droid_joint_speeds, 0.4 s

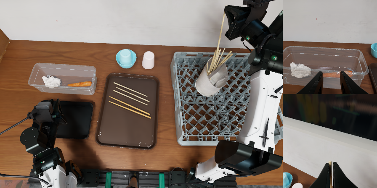R joints -16 99 114 -23 -42 -9, 492 -280 494, 90 43 -10, 44 -89 9, 3. L joints 30 33 10 17 28 2, 271 323 217, 99 6 -9, 6 -100 0, 19. Camera 8 -4 869, 43 -2 -90, 2 -100 3

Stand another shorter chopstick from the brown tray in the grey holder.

[-0.17, 0.07, -0.08, 0.36, -0.13, 0.22, 1.00, 0.00, 0.00, 0.00, 0.00, 0.00, 0.00, 0.79]
